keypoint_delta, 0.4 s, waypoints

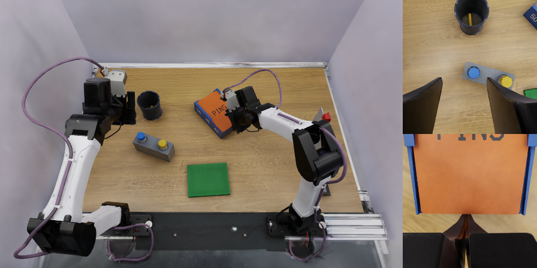R 123 927 550, -36 83 44, 79 1 62, 0. L -257 716 482, 7 64 76, 100 0 -9, 59. Camera 979, -1 87 49, 100 1 0

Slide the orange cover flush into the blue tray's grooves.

R498495505500497507501497506 L500500500505500500496500501
